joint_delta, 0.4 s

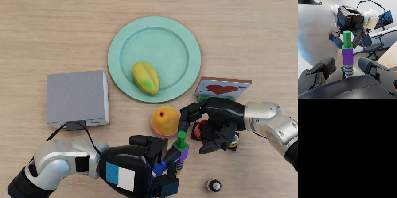R joints -55 -54 64 21 61 4 42, 218 -64 157, -67 72 17, 64 68 -36, 43, tips -9 53 135, -11 106 129, -46 39 61. L joints -32 39 -21 -21 95 -52 48, 180 -12 187, 35 -65 -67, -64 -69 33, 23, tips 2 69 124, 3 99 130, 44 45 57. Camera 145 10 728, 27 1 -96, -1 -100 -2

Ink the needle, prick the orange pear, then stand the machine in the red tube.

R493502493502505500503498t500501500i500499500 L498503500500498503498479i500500500
